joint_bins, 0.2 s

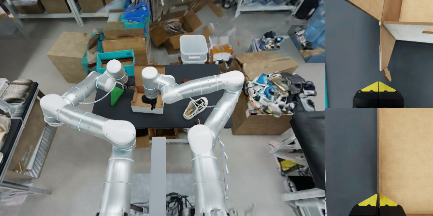R joints -18 38 6 132 -88 14 101, 620 77 92, 1 1 -100, 99 -11 1, 2. L joints 98 73 15 95 93 37 -28, 847 325 82, 34 2 -94, -94 -4 -34, 0. Camera -117 -18 1266, 53 2 -85, 0 -100 -2

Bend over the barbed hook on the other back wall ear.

128 128 128 128 128 128 128 0 127 128 129 128 129 129 128 0
